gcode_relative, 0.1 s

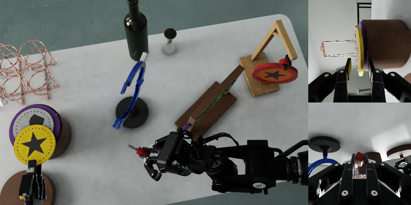R 326 42 112, 32 64 -70, -83 54 12, 21. L 334 357 129, 99 -2 -12, -12 1 -99, 36. Camera 202 34 1011, 29 -4 -96, -14 -99 0

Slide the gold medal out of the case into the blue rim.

T1 G91 G1 X0.0 Y0.0 Z0.0 A0.0 B0.0 C0.0 S0.0
T2 G91 G1 X2.9 Y0.4 Z-0.8 A0.0 B0.0 C0.0 S35.7
